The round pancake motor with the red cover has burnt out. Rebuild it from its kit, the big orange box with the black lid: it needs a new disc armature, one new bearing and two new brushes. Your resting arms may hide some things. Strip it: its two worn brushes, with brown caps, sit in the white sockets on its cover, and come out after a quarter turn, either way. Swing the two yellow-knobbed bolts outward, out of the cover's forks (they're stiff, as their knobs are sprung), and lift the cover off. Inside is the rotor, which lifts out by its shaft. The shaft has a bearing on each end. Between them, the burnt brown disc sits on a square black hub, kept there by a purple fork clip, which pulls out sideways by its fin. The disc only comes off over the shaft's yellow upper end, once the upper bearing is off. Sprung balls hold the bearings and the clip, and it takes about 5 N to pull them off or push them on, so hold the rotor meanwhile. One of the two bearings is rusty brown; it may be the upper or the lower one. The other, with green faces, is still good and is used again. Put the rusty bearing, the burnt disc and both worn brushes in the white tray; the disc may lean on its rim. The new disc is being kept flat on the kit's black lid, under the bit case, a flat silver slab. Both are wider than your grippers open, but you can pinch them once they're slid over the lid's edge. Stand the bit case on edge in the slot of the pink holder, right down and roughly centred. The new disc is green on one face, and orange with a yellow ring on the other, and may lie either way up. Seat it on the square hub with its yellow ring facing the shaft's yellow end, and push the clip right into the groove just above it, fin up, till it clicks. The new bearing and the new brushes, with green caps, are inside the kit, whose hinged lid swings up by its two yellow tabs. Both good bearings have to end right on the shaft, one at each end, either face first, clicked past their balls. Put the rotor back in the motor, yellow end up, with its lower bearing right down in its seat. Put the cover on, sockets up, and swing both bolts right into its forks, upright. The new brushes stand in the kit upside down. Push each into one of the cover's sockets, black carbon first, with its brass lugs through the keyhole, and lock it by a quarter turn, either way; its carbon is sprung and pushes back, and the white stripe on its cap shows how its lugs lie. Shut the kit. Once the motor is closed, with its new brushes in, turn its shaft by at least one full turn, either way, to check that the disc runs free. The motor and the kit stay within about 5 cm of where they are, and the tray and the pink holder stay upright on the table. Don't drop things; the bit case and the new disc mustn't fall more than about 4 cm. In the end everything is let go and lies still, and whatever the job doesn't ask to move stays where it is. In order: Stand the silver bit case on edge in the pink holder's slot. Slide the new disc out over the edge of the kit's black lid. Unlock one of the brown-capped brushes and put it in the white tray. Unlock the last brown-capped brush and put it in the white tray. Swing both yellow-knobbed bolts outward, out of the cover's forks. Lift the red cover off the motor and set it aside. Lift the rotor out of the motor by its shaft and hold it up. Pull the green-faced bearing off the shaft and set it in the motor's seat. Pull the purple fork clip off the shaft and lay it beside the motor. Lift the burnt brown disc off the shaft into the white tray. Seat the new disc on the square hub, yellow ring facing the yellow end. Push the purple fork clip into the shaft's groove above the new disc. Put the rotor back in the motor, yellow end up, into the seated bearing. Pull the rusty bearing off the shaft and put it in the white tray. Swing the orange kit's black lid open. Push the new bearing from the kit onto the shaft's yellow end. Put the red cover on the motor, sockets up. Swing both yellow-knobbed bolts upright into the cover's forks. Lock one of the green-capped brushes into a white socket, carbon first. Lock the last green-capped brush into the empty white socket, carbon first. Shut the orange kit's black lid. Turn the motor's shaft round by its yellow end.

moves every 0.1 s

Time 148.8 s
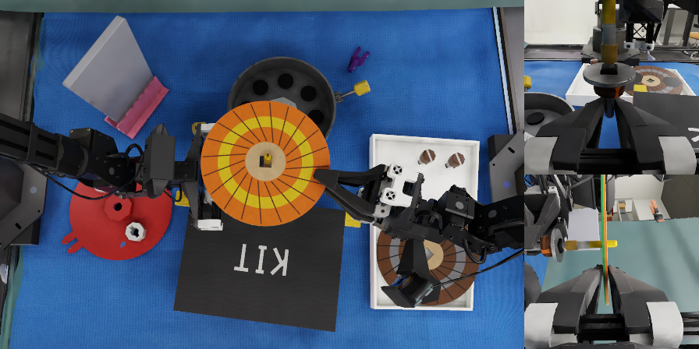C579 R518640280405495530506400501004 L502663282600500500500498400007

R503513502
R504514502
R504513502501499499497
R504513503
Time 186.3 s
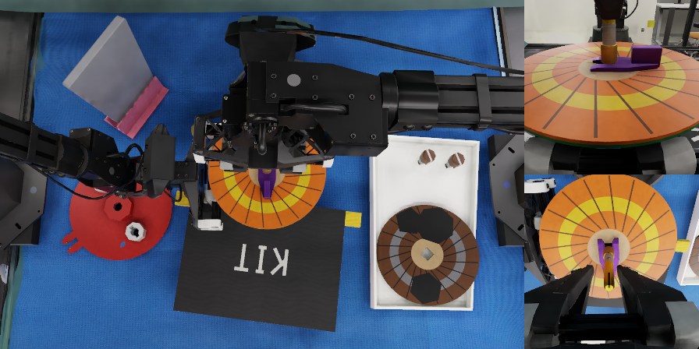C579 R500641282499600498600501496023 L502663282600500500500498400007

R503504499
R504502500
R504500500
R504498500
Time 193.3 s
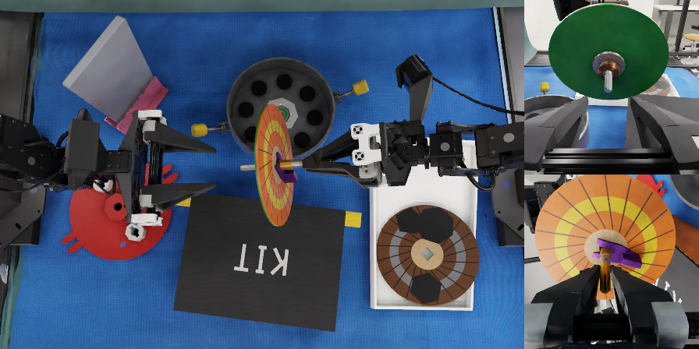C579 R515645282405531501531595499009 L483650283600500500500498400041

hold
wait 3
L509502501500500501500
L518505501
L524504501
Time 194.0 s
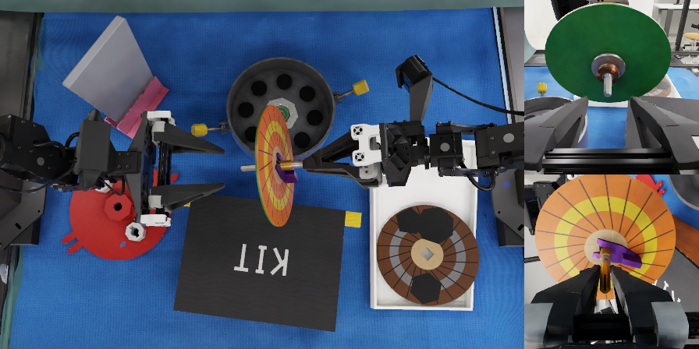C579 R515645281405532501532595500009 L487651282600501500500498400041

L525503502
L523501502
L520500502
L516500503
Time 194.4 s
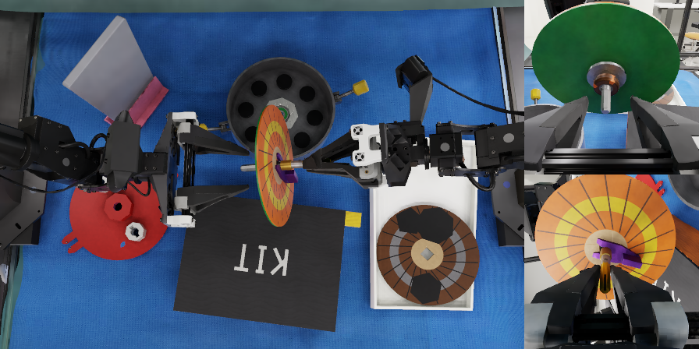C579 R515645281405532501532595500009 L495651282600501499499498400041

L510500502
L508499503
L508498504
L508497503
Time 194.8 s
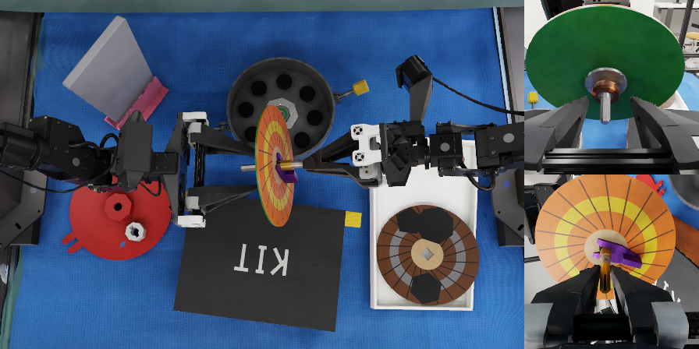C579 R515645281405532501532595500009 L498651282600501499499498400041

L508497504
L508498503
L508498504
L505499504
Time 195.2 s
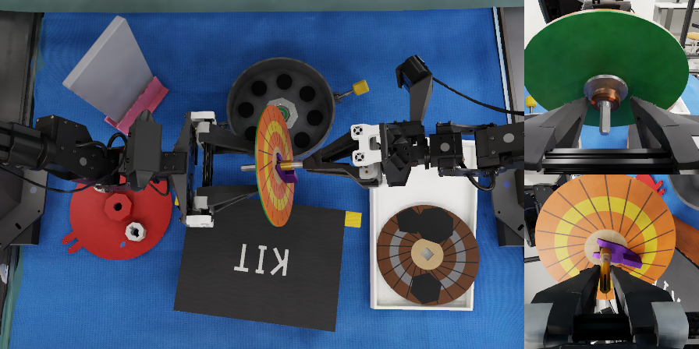C579 R515645281405532501532595500009 L501651282600501499499498400041

L503497503
L501498503
L500498503
L500498503
L500499503
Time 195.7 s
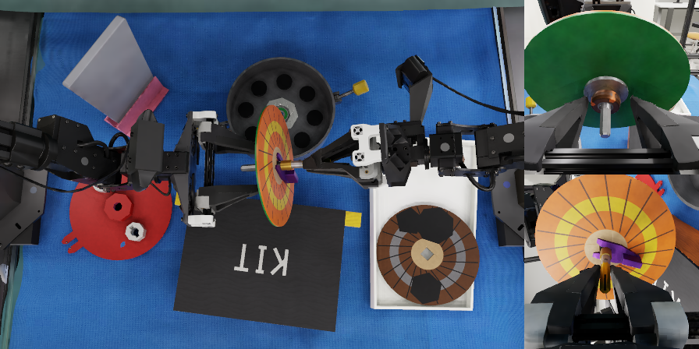C579 R515646281405532501532595500009 L501651282600501499499498400041

L500498503
L500498502
hold
hold
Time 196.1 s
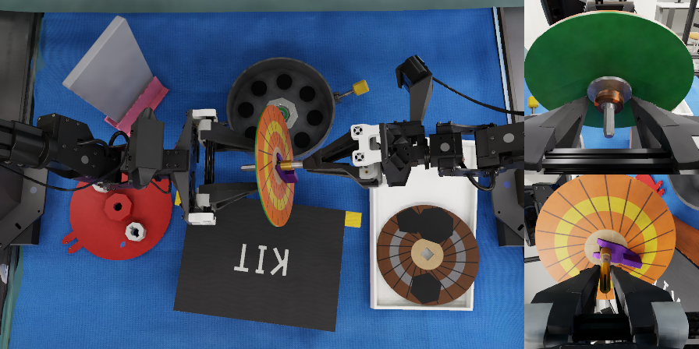C579 R515646281405532501532595500009 L501651283600501500500498400041

hold
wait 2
L500499500500500500460
L500499500500500500460
L500499500500500500473
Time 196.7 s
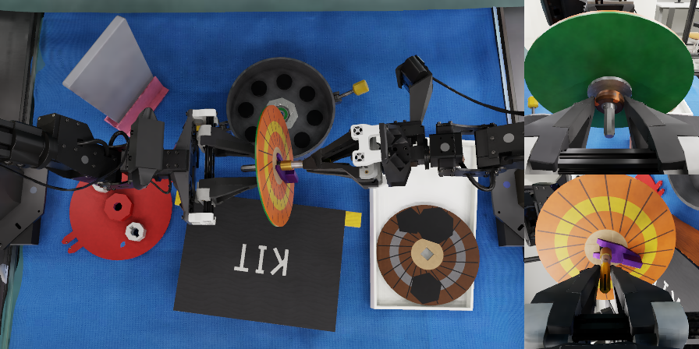C579 R515645281405532501532595500009 L501651283600502500500499400026

L500499500500500500474
L500499500500500500474
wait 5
L496500500
L492502500
L489502500
R500502499 L487502500
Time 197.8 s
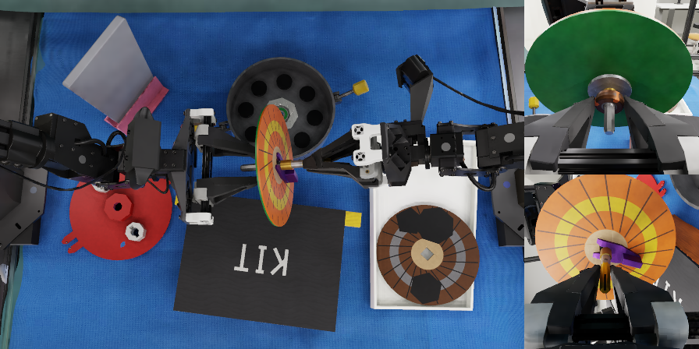C579 R515645282405531501531595499009 L500650283600501500500499400026

L485505500
R500502500 L484505500
R500502499 L482506499
R500502499 L482506500
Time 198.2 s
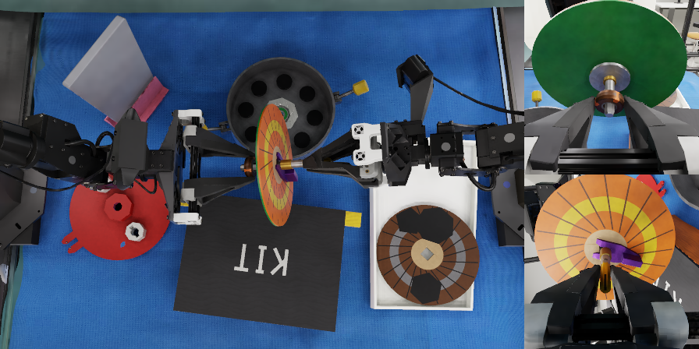C579 R515645282405531501531595499009 L496651283600501500500499400026

L484505499
L488504499
L490505499
L489506499
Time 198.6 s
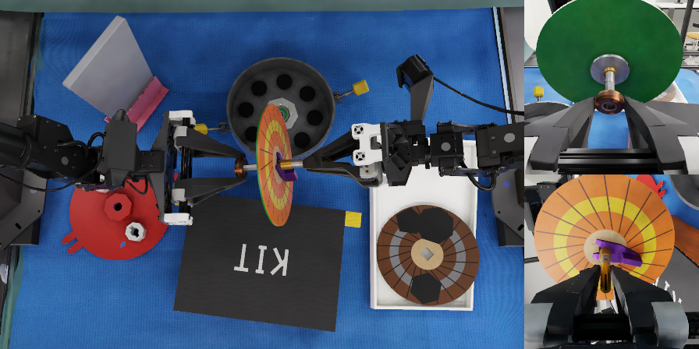C579 R515645282405531501531595499009 L493652283600501500500499400026

L488507499
L488507499
L489507500
L492507499
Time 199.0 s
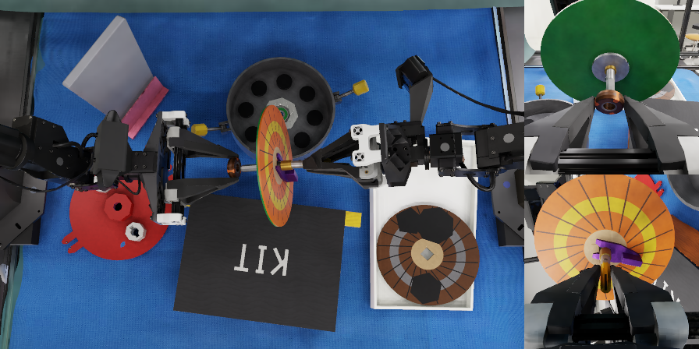C579 R515646281405532501532595499009 L491652283600500500500499400026

L494506499
L495506499
L495507499
L495507500
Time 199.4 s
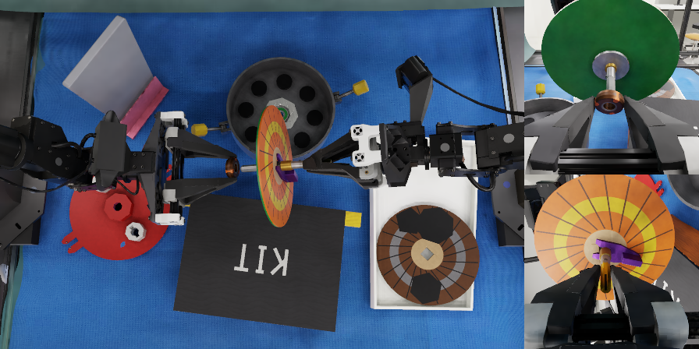C579 R515646281405532501532595499009 L490653283600500500500499400026

L496505499
L497503499
L499502500
hold
